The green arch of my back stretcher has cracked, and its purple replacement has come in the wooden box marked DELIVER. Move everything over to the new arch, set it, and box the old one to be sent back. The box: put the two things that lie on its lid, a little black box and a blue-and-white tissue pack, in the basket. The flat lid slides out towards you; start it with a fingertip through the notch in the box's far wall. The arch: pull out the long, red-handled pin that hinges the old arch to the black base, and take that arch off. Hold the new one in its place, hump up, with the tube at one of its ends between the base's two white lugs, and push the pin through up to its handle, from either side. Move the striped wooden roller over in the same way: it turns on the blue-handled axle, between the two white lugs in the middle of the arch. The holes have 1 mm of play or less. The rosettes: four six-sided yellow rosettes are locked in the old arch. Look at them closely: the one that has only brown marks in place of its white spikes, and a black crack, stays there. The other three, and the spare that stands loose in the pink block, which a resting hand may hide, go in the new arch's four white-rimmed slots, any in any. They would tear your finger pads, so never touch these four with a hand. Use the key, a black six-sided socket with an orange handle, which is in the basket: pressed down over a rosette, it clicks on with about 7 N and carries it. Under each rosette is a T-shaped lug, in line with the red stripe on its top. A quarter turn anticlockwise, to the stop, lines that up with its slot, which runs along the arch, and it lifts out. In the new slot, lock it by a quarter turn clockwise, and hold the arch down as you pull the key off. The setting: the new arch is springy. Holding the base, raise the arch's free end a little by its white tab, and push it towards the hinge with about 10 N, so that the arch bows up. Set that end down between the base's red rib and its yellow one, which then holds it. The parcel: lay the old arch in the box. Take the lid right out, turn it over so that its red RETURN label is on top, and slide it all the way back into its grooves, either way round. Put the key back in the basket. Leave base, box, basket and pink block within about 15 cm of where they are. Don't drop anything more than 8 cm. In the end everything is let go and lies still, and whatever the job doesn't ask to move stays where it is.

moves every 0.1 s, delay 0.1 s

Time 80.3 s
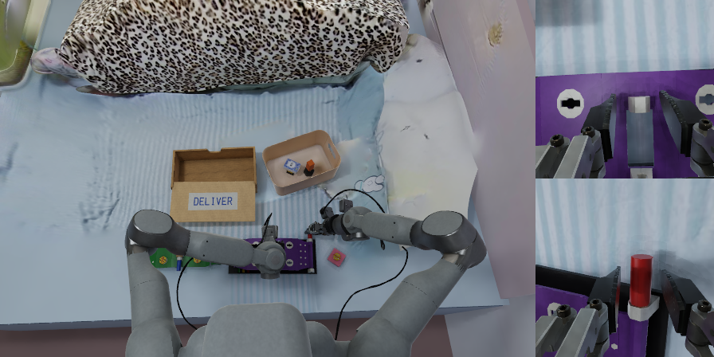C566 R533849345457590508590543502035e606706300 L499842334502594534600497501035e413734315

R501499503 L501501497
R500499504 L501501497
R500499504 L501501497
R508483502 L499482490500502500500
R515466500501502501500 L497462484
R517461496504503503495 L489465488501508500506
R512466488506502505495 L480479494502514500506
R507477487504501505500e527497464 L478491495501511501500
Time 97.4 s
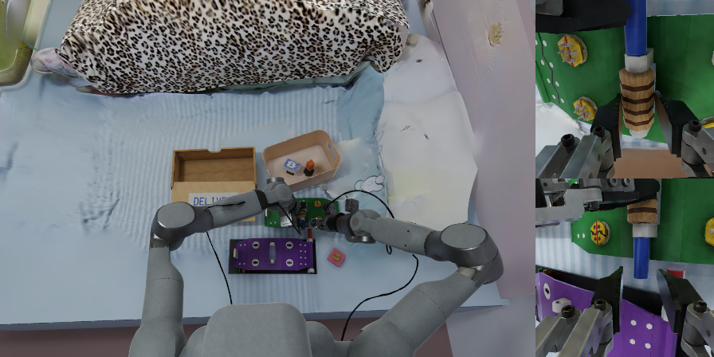C566 R529838350446582519584555503031e612707294 L528844368535592518406535498026e430734318

R499505503
R499505503
R497506503
R498507503
R498507503e499508501
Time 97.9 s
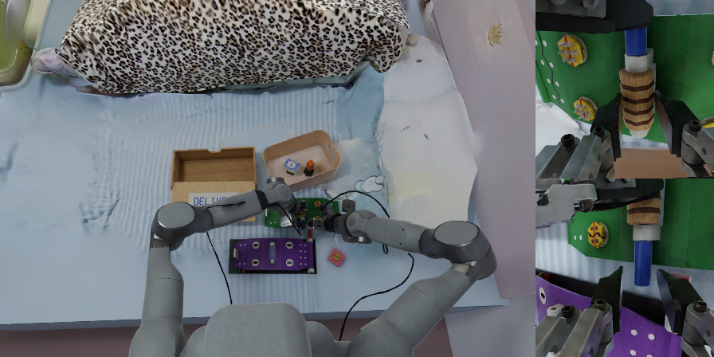C566 R527841350446582519584555503031e610709296 L528844368535592518406535498026e430734318

R499505503e500507500
R501503502500501500469
R503502502500501500469
R503501501500500500480
R501499501500500500487
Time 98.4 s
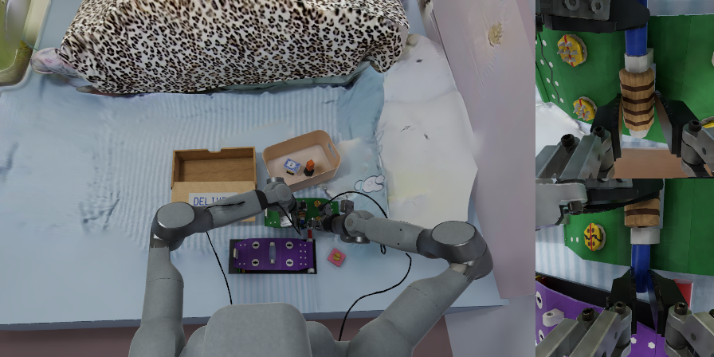C566 R527843351446582519584555502014e610711296 L528844368534592518406535498026e430734318

R501499501500500500487
R501500501500500500487
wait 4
R501499496 L500500499499500500490
R500499491 L500500499498501500490
R500499483
R500499477 L499499502
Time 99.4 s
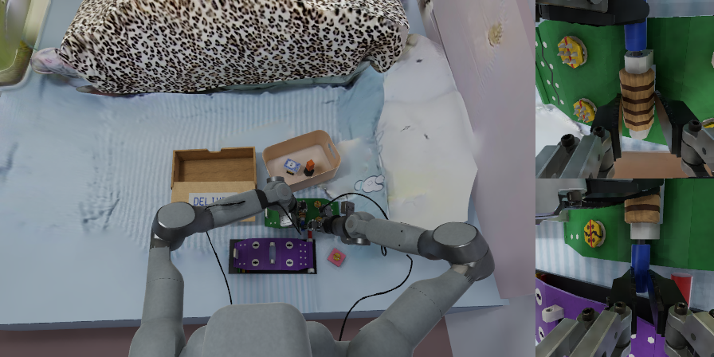C566 R527843348446582519584555502014e611711294 L528844368535592516406535498026e430735318

R500499474 Le497509497
R501499474 Le497510496
R501499473e513503483
R501500473e513504482
R499500473 L498500501
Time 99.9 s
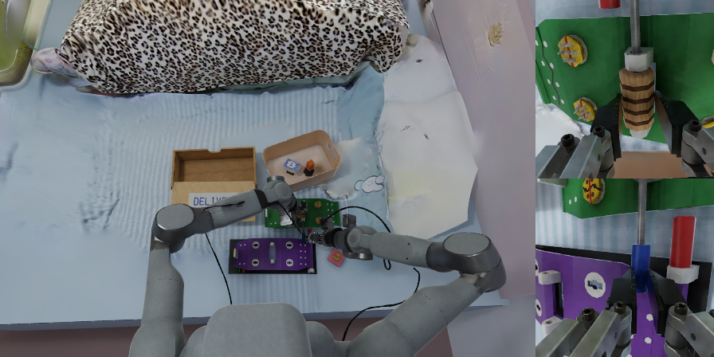C566 R528843335446582519584555502014e616711289 L528844368535592516407535498026e430737318

R499500473 L498500501
R500500482
R500501492 Le499506498
R501490499 L499490500e495502498
R501480499 L500479499
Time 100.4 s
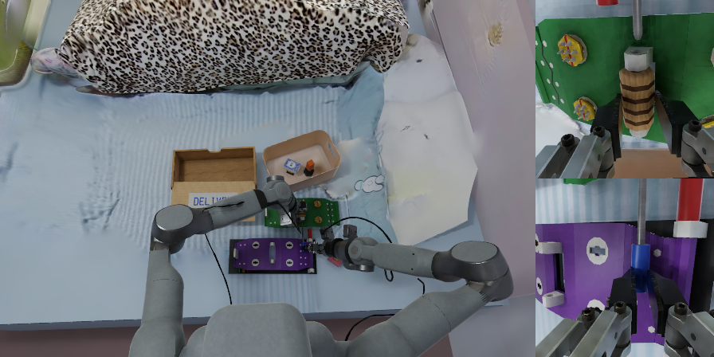C566 R527842328446582518584555502014e619711283 L527843368534593516406535498026e429737317

R500473500 L502472500
R500473499e512494477 L502471501
R500483499e509498484 L501483500
R499493502 L501494500e498502499
Le500505498
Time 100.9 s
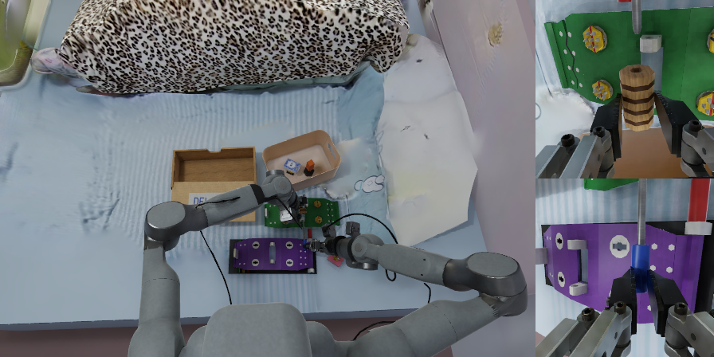C566 R527832328446582519583555502014e623708277 L528833369534592516406535498026e426734318

hold
hold
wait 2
R493499489 L492499487498500500490
R485499477500501499490 L483498475497501500490
R481499469 L480498471
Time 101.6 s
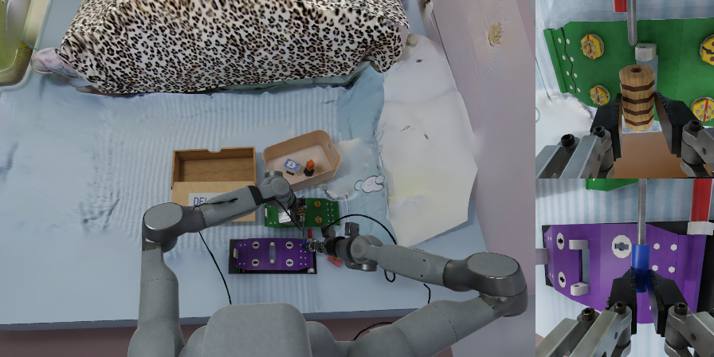C566 R525832326447582520584554502014e623708277 L524833364534593514406535498026e421734317

R480500466 L482497469498501499490
R481500468499501499490 L482497467497502499490
R481500467 L481498469497501499490
R479499467e499511501 L481499469e472504487
R480500467e499513502 L480499467497501499490e472504486
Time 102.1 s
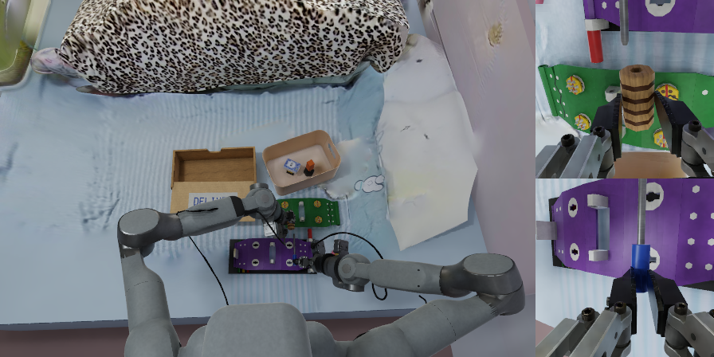C566 R516832312448583520585553501014e622711278 L514832350535593511407536497026e407734312

R480499469499501500490 L483498467497502499490
R480499469 L482496469498501499490
R479498469 L482497468497501499490
R482499471499500500490 L483499471497501499490
R488500478 L489500480
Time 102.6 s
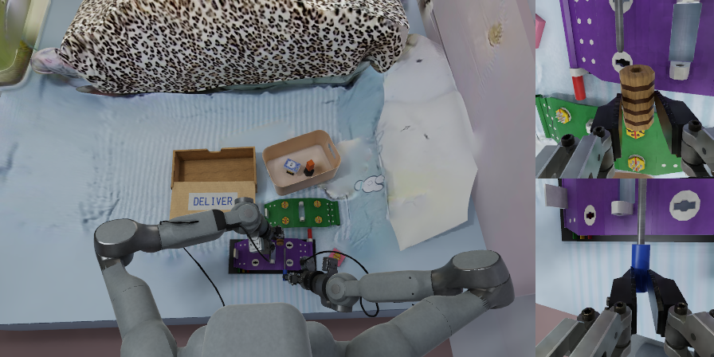C566 R507831300449583521585552500014e620716281 L505831336537593506407537497026e395734306

R494500487e499508500 L492502484
R499501495e501505497 L492503485499501500490
L492504485
L494503488
L495503490498500500490
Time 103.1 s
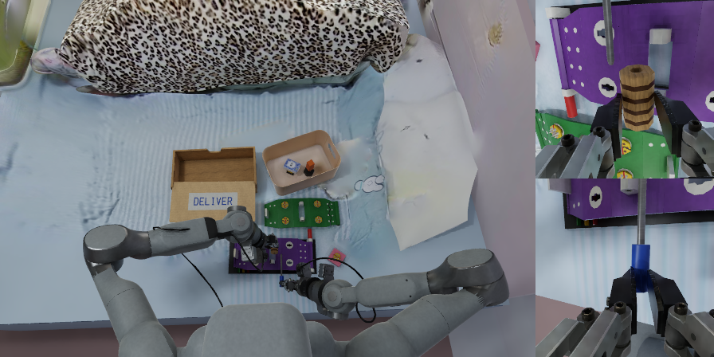C566 R505831296449584520585552499014e619718283 L500832329537593505407537497026e390734303

L496503492
L496503493
L497502493
L499504496
L500507498
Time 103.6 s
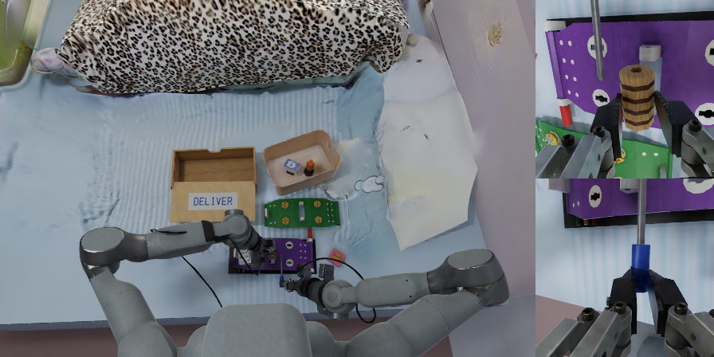C566 R505831296449584520585552499014e619718282 L498832326537593503407537497026e388734301

L500506499
L500503499
hold
hold
R496503493 L501505501
R491507486 L501509501
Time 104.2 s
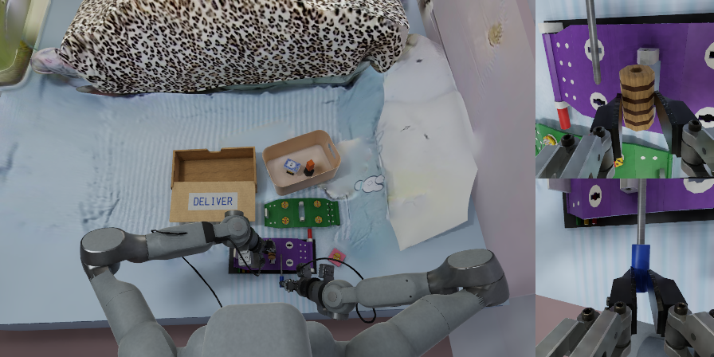C566 R505832296449584521585552499014e618719283 L498834326537593503407538497026e388735301

R488510480 L500510500499500501490
R490510480 L500508499
R494507486 L500504499
R495506488 L499502500
R495506489
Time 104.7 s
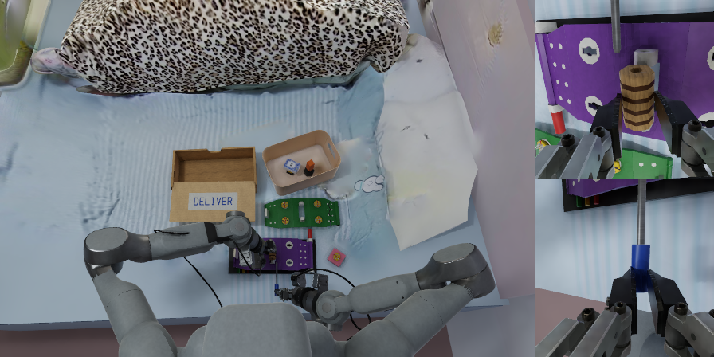C566 R501835289449583521585552499014e615725287 L498837326537593503407537497026e389736302

R495506488 L500501501
R497505491
R498503495e500509497
R500502498e502507495 L500501502
L500501503
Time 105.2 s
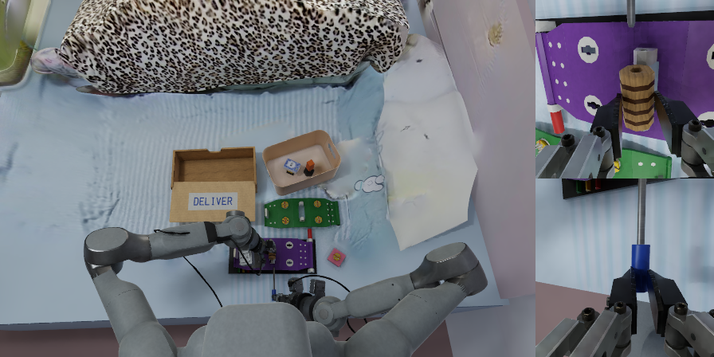C566 R498836285449584520585552499014e613728289 L498837326537593503407537497026e389736302

L500501503
L501500503
L501501502500499501490
L501503501
L500504500
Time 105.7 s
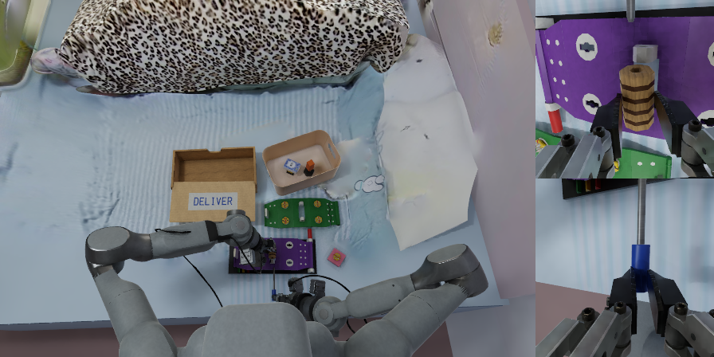C566 R498836285449584520585552499014e613729288 L499838327536593503407536496026e390736302

L499506500
L500504500
L500502500
hold
hold
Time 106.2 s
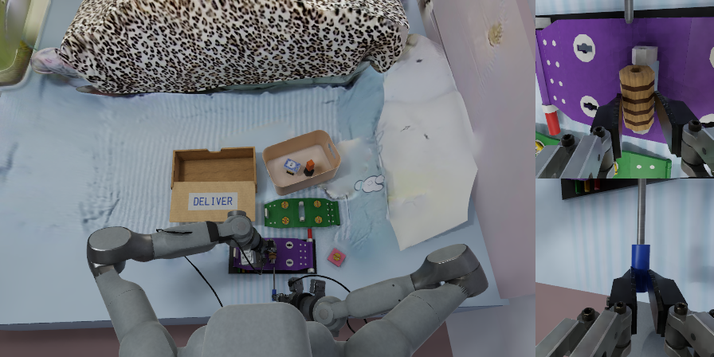C566 R499837285449584520585552499014e613729288 L499839327536593503407536496026e391737302

R497504501501500499490 L500501500
R494507503 L500502500501500500490
R492506503 L500502500502500500490
R496504502
R498501503 L499501500502500499490
R498500504e503502495 L499501500504500499490
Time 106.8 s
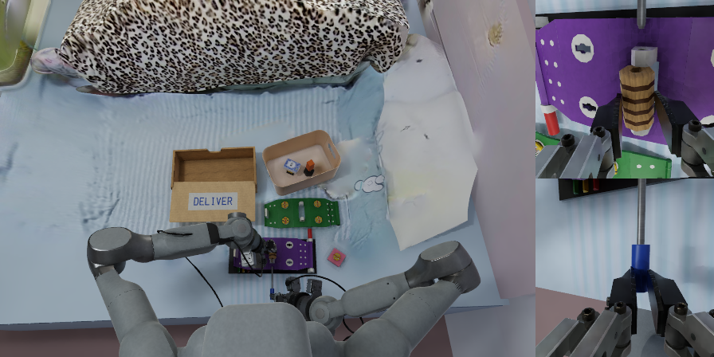C566 R497839286450584521586551499014e611731290 L499840327536593505407536497026e390737302

R498499506e504502495 L499502499504500500490
R500500506 L499502498503500500490
R500500504 L499502498503500499490
L499502498504500499490
L499502498504500499490
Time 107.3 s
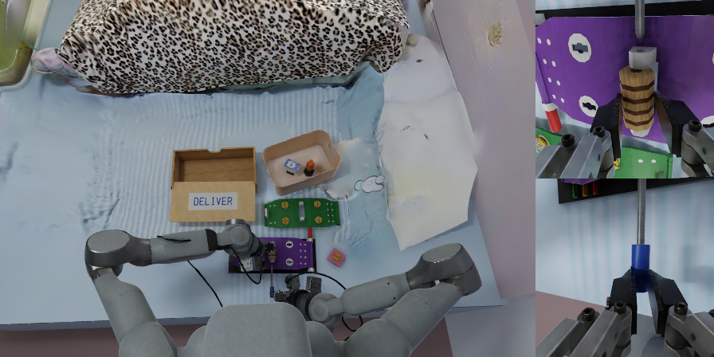C566 R497839288450584521586551500014e611732289 L499841328537592513407538500026e389738300

L500502498503500499490
L500501498
L500500498
hold
hold
